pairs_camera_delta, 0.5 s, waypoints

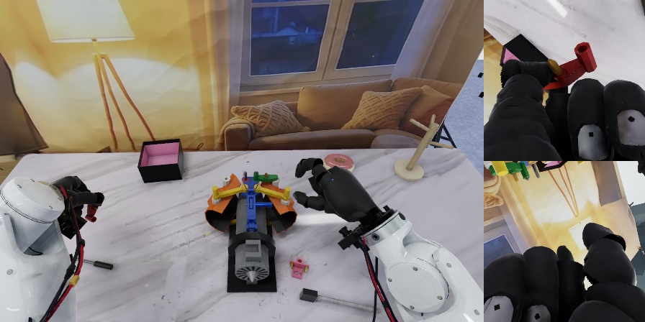R 113 46 553, -86 8 51, -15 91 -39, 26, tips -56 -111 191, -44 -147 200, -50 -116 104, -25 -109 113, -14 -106 108. L -329 82 632, 49 8 87, -87 2 49, 9, tips -14 127 204, -5 132 199, -23 116 122, -2 109 119, 11 106 111. Camera 703, -2 -71 -70

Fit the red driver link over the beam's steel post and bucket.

R: position x=-95 y=-8 z=+6 rotation rx=+17.5 ry=+11.1 rz=+13.6 grip=+1 ring ring_x=+0 ring_y=+0 ring_z=+0 | L: position x=+84 y=-71 z=-89 rotation rx=+16.5 ry=+15.9 rz=-16.0 grip=-9 index index_x=+0 index_y=+0 index_z=+0
